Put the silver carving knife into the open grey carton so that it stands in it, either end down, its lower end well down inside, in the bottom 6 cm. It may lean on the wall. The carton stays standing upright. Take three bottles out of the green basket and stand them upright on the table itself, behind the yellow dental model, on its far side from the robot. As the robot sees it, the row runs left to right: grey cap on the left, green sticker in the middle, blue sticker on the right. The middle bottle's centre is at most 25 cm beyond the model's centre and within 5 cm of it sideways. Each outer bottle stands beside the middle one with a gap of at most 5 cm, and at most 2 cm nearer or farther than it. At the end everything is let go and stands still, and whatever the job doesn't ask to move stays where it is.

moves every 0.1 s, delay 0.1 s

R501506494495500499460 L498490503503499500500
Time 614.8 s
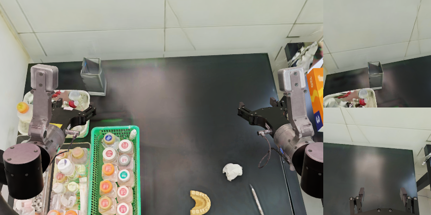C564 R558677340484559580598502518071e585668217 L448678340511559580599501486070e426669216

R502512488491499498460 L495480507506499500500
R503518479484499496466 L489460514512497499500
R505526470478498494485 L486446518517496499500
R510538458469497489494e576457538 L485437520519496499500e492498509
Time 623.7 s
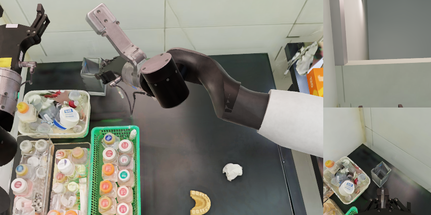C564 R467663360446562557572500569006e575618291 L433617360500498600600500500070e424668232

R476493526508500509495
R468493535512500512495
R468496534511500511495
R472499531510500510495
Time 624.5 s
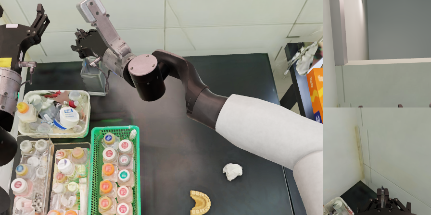C564 R450662379434530569572499570006e558625290 L433617360500498600600500500070e424668232

R507552492
R505553491
R505546493
R503535494
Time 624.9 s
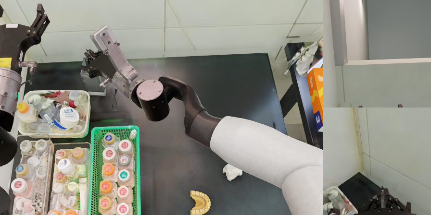C564 R452678377433528569572500569006e556634286 L433617360500498600600500500070e424668232

R501524496
R500520497
R500511498
R499505498
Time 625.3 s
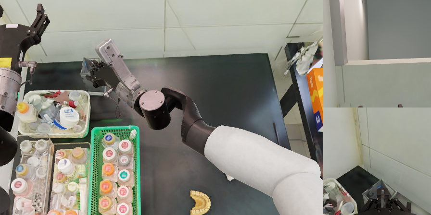C564 R453689376434529569572500569006e553638283 L433617360500498600600500500070e424668232

R499502499
R499502499
R500502499
R499502498
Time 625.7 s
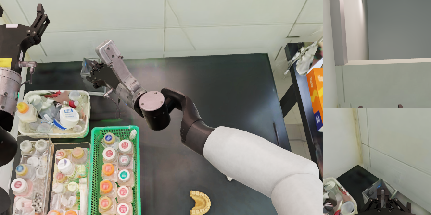C564 R453690376434529569572500569006e552638283 L433617360500498600600500500070e424668232

R499501499
hold
hold
hold
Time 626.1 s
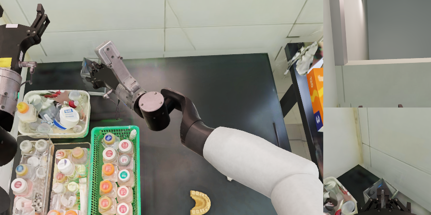C564 R453690376434529569572500569006e552638283 L433617360500498600600500500070e424668232

hold
R500500500500500500514
R500500500500500500508
R500500500500500500505
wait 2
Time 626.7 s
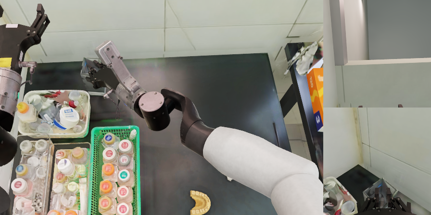C564 R453690376434529569572500569014e552638283 L433617360500498600600500500070e424668232

hold
R500491500
R500481500
R504476492498501498500
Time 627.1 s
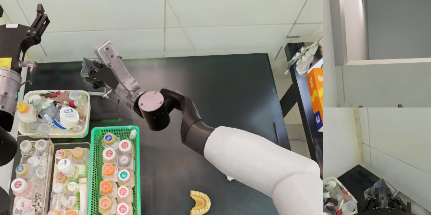C564 R453689375434530569572500569013e553638283 L433617360500498600600500500070e424668232

R507476483496502497500
R510487465491503494500
R513498451487505491500
R514504442486505489500
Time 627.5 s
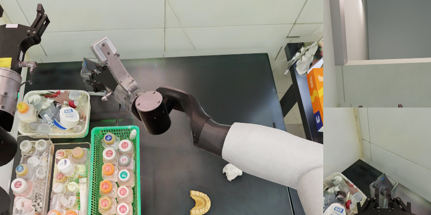C564 R457683366441543568576501565013e564635285 L433617360500498600600500500070e424668232

R515507439485505489500e515515490
R515514440484506489500e506522486
R515520441483507489500
R512523447485505490500
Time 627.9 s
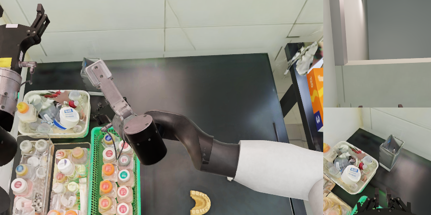C564 R465689342458567561583501556013e570640282 L433617360500498600600500500070e424668232

R509523453487505491500
R507518467490504494500
R502511477493502497500
R502505491497501498500
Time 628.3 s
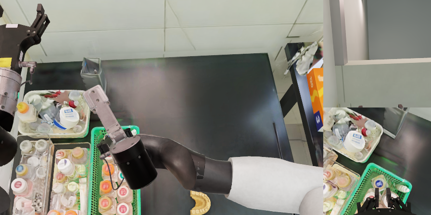C564 R469697325470581551586500551013e567645279 L433617360500498600600500500070e424668232

R499501496
hold
hold
R497503503500500500525
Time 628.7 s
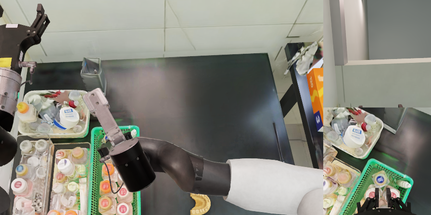C564 R469698324471582549586500550013e566646278 L433617360500498600600500500070e424668232

R495505507500500500525
R495507510500500500517
R494507512
R495508511
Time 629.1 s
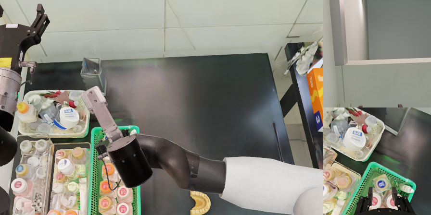C564 R467700326471582549586501550038e564646278 L433617360500498600600500500070e424668232

R495508510
R497512507
R498516505
R499517503
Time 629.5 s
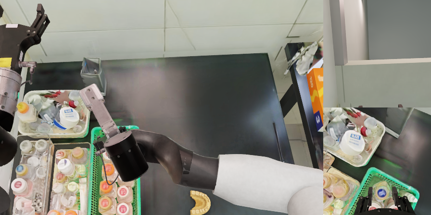C564 R465705330471582549586501551038e561645279 L433617360500498600600500500070e424668232

R500516500
R500510500
R501504500
hold
